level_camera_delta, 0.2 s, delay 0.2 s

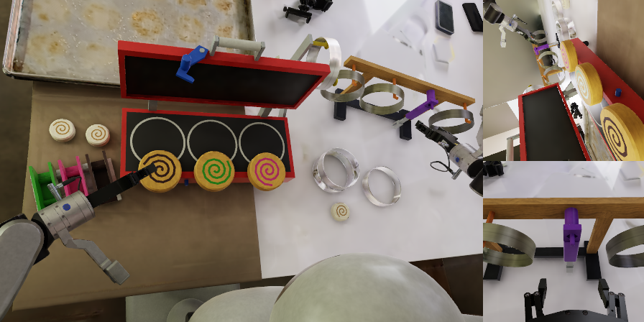R 784 686 399, 12 62 78, 99 0 -15, 69. L 11 674 202, 78 14 60, -26 96 11, 0. Camera 864, 28 91 32, 96 -29 0

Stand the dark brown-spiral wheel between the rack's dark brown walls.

R500500500500500500501 L491575456479495483500
